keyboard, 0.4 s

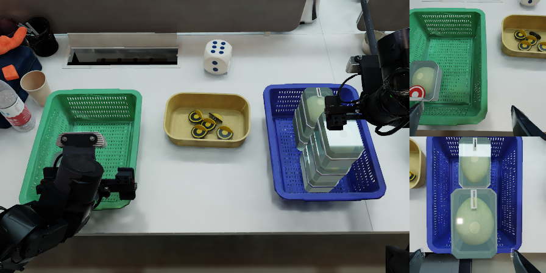R 293 559 371, 0 92 38, 100 -1 2, 88. L -206 609 283, 0 68 74, 100 0 0, 88. Camera 872, 0 86 51, 100 0 0

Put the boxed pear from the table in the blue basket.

esc
